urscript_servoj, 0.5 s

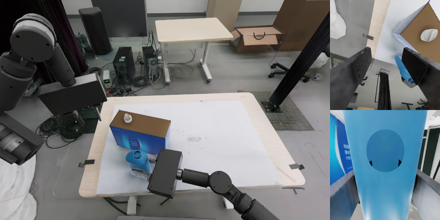R joints 104 -104 46 70 69 -32 -72, 394 115 94, 25 95 -19, -97 25 0, 42. L joints -146 -85 132 -97 -53 129 -88, 486 277 261, -2 -3 -100, 42 -91 2, 50. Torso joints 497. Base. Head 2 48. Camera 149 4 696, 67 2 -75, 3 -100 0
servoj([1.8173, -1.8177, 0.8100, 1.2261, 1.1976, -0.5536, -1.2512]) # right
rq_move(131) # right
servoj([-2.5511, -1.4868, 2.3046, -1.6884, -0.9235, 2.2535, -1.5328]) # left
rq_move(107) # left
set_torso([0.497])
set_base([0.000, 0.000, 0.0000])
set_head([0.0332, 0.8380])

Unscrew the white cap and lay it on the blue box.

rq_move(163) # right
servoj([-2.5526, -1.4479, 2.3247, -1.7102, -0.9667, 2.2379, -1.5526]) # left
rq_move(105) # left
set_base([0.000, 0.000, -0.0005])
set_head([0.0327, 0.8361])
